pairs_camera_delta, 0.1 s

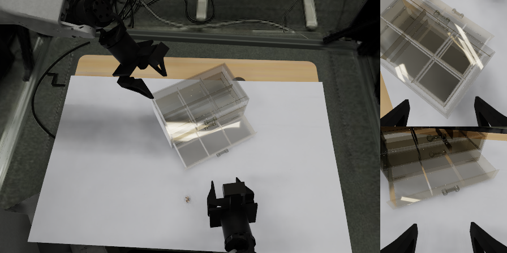R 85 141 652, -9 -62 78, 99 -11 3, 57. L -84 -105 664, 52 57 63, -44 82 -37, 70. Camera 726, -2 -40 -92

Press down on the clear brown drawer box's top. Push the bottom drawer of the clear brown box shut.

R: position x=+13 y=-15 z=+12 rotation rx=-0.5 ry=-2.0 rz=-5.1 grip=+1 | L: position x=+32 y=-6 z=-4 rotation rx=+2.9 ry=+0.2 rz=+5.9 grip=+1
